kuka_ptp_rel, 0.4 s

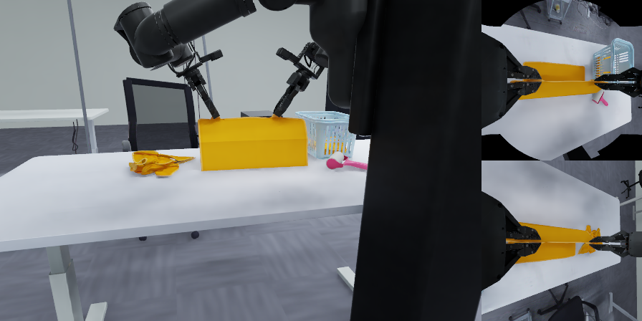R joints -45 -21 48 -111 19 68 80, 452 41 187, 4 55 -83, 100 -6 0, 9. L joints -47 59 -42 -95 4 20 -85, 467 271 185, -3 -48 -88, -100 7 -1, 9. Camera -629 433 324, 94 -22 -27, -23 -97 0

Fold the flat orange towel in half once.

R: PTP_REL {A1 -0.45, A2 0.64, A3 0.94, A4 2.73, A5 0.85, A6 -2.27, A7 -1.91}
R: GRIP(0.0)
L: PTP_REL {A1 -0.53, A2 -2.00, A3 -0.70, A4 3.35, A5 -1.59, A6 -2.45, A7 1.40}
L: GRIP(0.0)
